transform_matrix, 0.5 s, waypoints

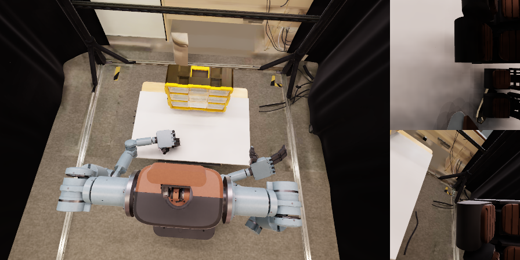R 280 -418 234, 78 1 -63, -1 100 0, 145, tips -79 -43 124, -125 -204 91, -101 -217 86, -14 -82 62, 5 -92 53. L 332 115 8, 3 11 -99, 59 -80 -7, 20, tips -72 81 102, -69 107 104, -47 120 105, -12 82 61, 8 92 53. Camera -25 -41 1327, 34 1 -94, 7 -100 2
right matrix: -0.631 -0.014 0.776 0.280 -0.010 1.000 0.009 -0.418 -0.776 -0.002 -0.631 0.234; gripper: 0.145; thumb: -0.079 -0.043 0.124; index: -0.125 -0.204 0.091; middle: -0.101 -0.217 0.086; ring: -0.014 -0.082 0.062; little: 0.005 -0.092 0.053
left matrix: 0.806 0.591 0.025 0.332 0.586 -0.803 0.109 0.115 0.085 -0.073 -0.994 0.008; gripper: 0.020; thumb: -0.072 0.081 0.102; index: -0.069 0.107 0.104; middle: -0.047 0.120 0.105; ring: -0.012 0.082 0.061; little: 0.008 0.092 0.053

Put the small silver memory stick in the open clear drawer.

right matrix: -0.631 -0.014 0.776 0.280 -0.011 1.000 0.009 -0.418 -0.776 -0.003 -0.631 0.234
left matrix: 0.562 0.827 -0.014 0.325 0.823 -0.557 0.111 0.114 0.084 -0.074 -0.994 0.006; gripper: 0.024; index: -0.069 0.106 0.103
